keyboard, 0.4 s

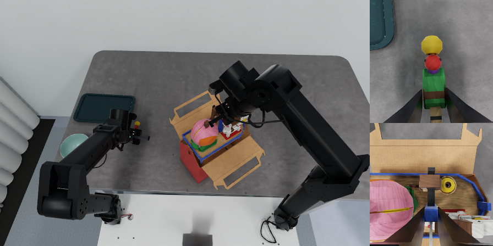R 117 572 384, -23 91 35, 83 0 55, 12. L -220 821 450, 10 87 48, 98 0 -20, 23. Camera 872, -1 85 53, 100 1 0

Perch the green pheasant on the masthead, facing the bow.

R> a3 f17 s3 q1 j1 x12 L> x12
